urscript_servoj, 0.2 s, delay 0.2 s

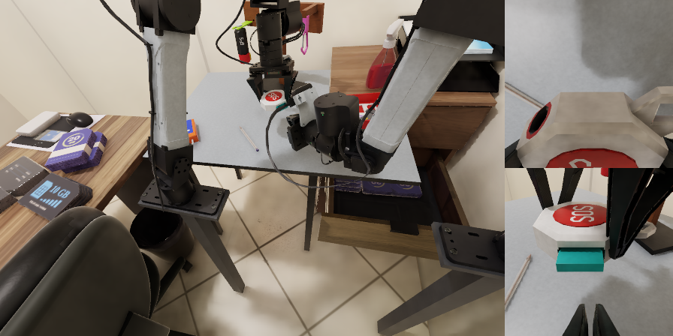R joints 67 120 38 68 24 0, 249 93 76, 73 65 -21, 68 -73 9, 7. L joints -25 114 94 -79 8 -21, 299 148 105, -20 -5 -98, -5 -100 6, 72. Camera -241 4 438, 62 29 -73, 28 -95 -14
servoj([1.1662, 2.0945, 0.6719, 1.1915, 0.4225, -0.0004]) # right
rq_move(236) # right
servoj([-0.4326, 1.9945, 1.6363, -1.3774, 0.1314, -0.3664]) # left
rq_move(68) # left

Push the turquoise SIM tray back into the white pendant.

servoj([1.1725, 2.0680, 0.6904, 1.2035, 0.4192, 0.0048]) # right
rq_move(237) # right
servoj([-0.4326, 1.9932, 1.6363, -1.3750, 0.1304, -0.3626]) # left
rq_move(176) # left
